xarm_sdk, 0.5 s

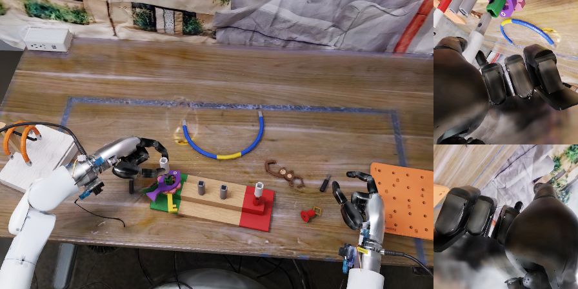R 475 -304 167, 80 60 -8, -60 80 -2, 32, tips -2 -141 244, -1 -183 244, 9 -146 145, 33 -145 138, 48 -147 128. L 483 137 167, -12 -86 -50, 99 -13 -1, 17, tips -34 155 229, -34 181 229, -13 155 133, 7 158 128, 24 168 121. Camera -8 -32 1105, 51 4 -86, 8 -100 0
right.set_servo_cartesian([474.8, -303.7, 167.0, -162.1, 85.4, -125.3])
right.set_gripper_position(286)
right.move_thumb(-1.7, -140.5, 243.9)
right.move_index(-1.5, -182.9, 244.3)
right.move_middle(9.0, -145.7, 144.6)
right.move_ring(32.9, -145.4, 137.7)
right.move_little(48.2, -147.3, 128.2)
left.set_servo_cartesian([483.1, 136.7, 167.3, -178.7, 60.0, 83.6])
left.set_gripper_position(153)
left.move_thumb(-34.3, 155.3, 229.4)
left.move_index(-34.4, 181.2, 229.2)
left.move_middle(-13.0, 155.2, 133.2)
left.move_ring(7.2, 158.4, 128.2)
left.move_little(23.7, 168.3, 120.8)

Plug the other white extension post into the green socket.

right.set_servo_cartesian([474.8, -303.6, 166.8, -161.8, 85.5, -125.0])
right.set_gripper_position(317)
right.move_thumb(-1.3, -141.4, 243.7)
right.move_index(-1.4, -182.7, 244.3)
left.set_servo_cartesian([484.6, 136.3, 157.3, -179.3, 60.0, 83.0])
left.set_gripper_position(0)
left.move_index(-34.3, 181.1, 229.2)
left.move_middle(-12.9, 155.2, 133.3)
left.move_little(23.7, 168.4, 120.8)
